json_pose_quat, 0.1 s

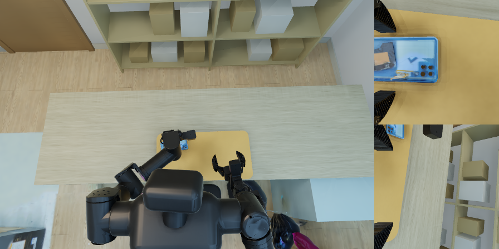R 277 -230 219, 83 11 -55, 15 -99 3, 105. L 367 43 16, 0 -1 -100, -99 -16 1, 90. Camera 46 -44 1406, 31 1 -95, -2 -100 -1
{"right": {"position": [0.277, -0.230, 0.219], "rotation": [0.021, -0.877, -0.074, -0.475], "gripper": 0.105}, "left": {"position": [0.367, 0.043, 0.016], "rotation": [0.004, 0.762, -0.648, 0.000], "gripper": 0.090}}

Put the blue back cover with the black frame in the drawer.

{"left": {"position": [0.370, 0.047, 0.011], "rotation": [-0.003, 0.764, -0.646, 0.000]}}
